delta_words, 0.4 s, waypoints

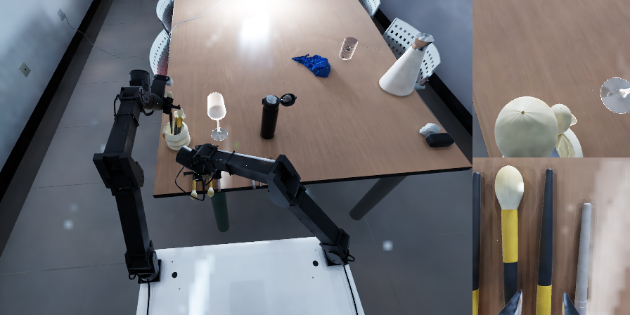R -120 833 501, -2 91 41, 99 -3 11, 27. L -273 679 721, 26 74 62, 93 -3 -35, 13. Camera 881, -1 82 57, 100 2 0

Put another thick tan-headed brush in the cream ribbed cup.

R left 2 down 22 away 14 cw 1 tipleft 1 open 1 L left 5 down 40 near 5 tipaway 2 close 13
